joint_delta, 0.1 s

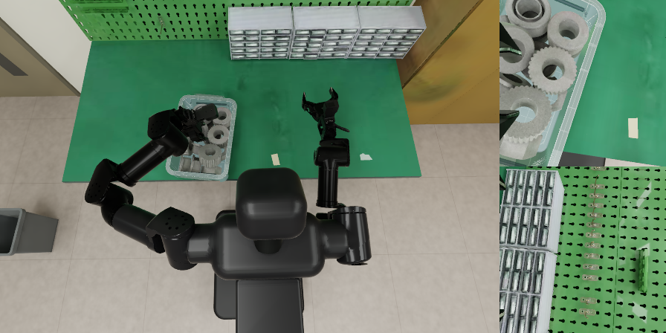R joints -5 -4 -5 -103 -1 17 12, 622 -257 305, 99 12 0, 12 -99 7, 106. L joints -49 60 -52 -124 5 65 -69, 454 223 270, 20 -29 -93, -97 -22 -14, 56. Camera -34 40 1261, 32 0 -95, -3 -100 -1

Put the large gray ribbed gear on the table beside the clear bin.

L397470373544426486387499
